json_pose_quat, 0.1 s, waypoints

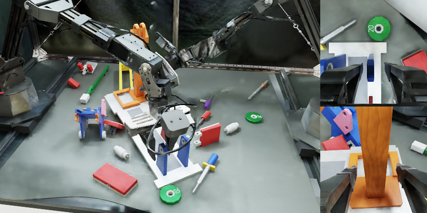R 94 89 97, -53 81 -26, 82 57 11, 45. L -197 -19 75, -18 -12 -98, -57 82 0, 34. Camera -745 -87 587, 82 11 -56, 13 -99 0
{"right": {"position": [0.094, 0.089, 0.097], "rotation": [0.516, -0.337, -0.719, -0.321], "gripper": 0.045}, "left": {"position": [-0.197, -0.019, 0.075], "rotation": [0.104, 0.299, -0.948, 0.031], "gripper": 0.034}}

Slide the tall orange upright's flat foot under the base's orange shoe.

{"right": {"position": [0.094, 0.090, 0.098], "rotation": [0.518, -0.337, -0.718, -0.321], "gripper": 0.044}, "left": {"position": [-0.194, -0.022, 0.073], "rotation": [0.105, 0.297, -0.949, 0.030]}}
